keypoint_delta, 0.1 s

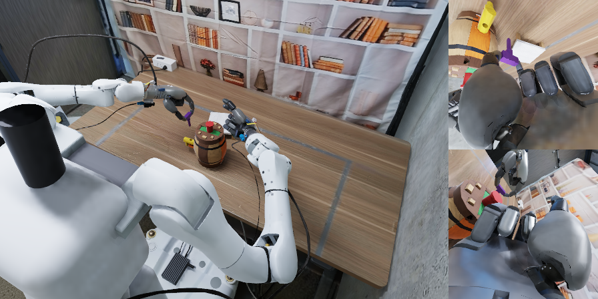R 3 677 852, -79 -31 53, -2 -85 -52, 47, tips -66 -135 233, -63 -194 232, -28 -136 138, -7 -141 132, 7 -152 120. L -154 802 937, 30 94 -15, 47 0 88, 35, tips -66 145 221, -67 192 221, -32 148 125, -15 158 120, 5 162 111. Camera 965, 0 73 68, 100 0 0

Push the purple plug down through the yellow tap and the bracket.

R498498499498506501497499495t500499500i500501500m500500500 L500503481477502472511501533t500500500i500500500m500500500l500500500
